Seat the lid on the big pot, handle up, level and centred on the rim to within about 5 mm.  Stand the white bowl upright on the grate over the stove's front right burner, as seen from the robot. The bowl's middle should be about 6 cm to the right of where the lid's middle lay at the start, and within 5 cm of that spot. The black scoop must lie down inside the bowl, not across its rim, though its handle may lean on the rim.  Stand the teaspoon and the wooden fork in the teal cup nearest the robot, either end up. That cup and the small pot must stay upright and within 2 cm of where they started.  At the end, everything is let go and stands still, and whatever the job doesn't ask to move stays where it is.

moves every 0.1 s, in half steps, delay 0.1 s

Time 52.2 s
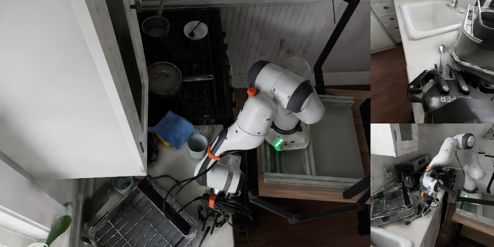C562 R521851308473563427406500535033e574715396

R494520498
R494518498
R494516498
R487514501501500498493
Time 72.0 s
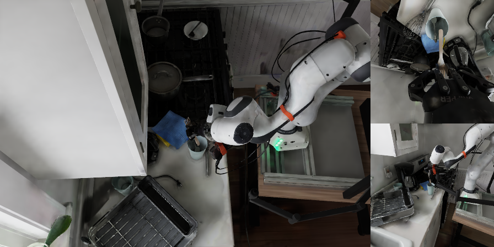C562 R504790401453574548429500430024e635701421

R505476530507502509490
R505480526505502508490
R505484519504502506490
R505490510
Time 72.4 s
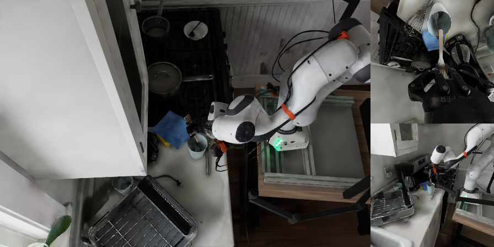C562 R504788405451572550429500430024e637701421

R501496503
hold
R497502497
R497504497
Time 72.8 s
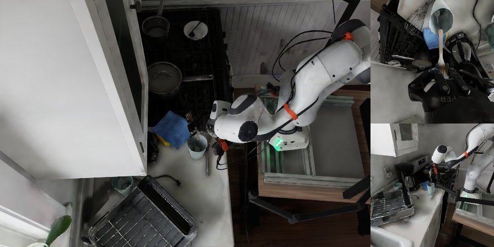C562 R505787406450570551428500430024e640702420

R497504497
R497504497
R497504497
R497504497
R497502497
R497502497
R497500497
R497498497
R496498499
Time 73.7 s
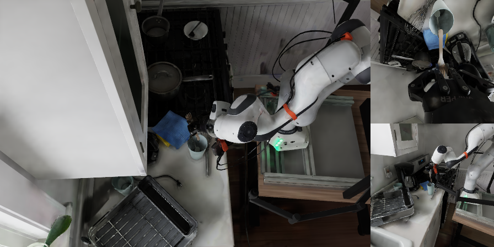C562 R505788405451571551429500430024e639702420

R498498499
hold
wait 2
R503522497502500505490
R507544492507500509490
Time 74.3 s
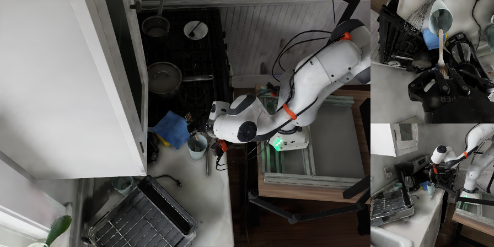C562 R504788405450571550429500430024e639702420

R513570488512500513490
R518588486514500514490
R521596485516500515490
R520596486516498515490
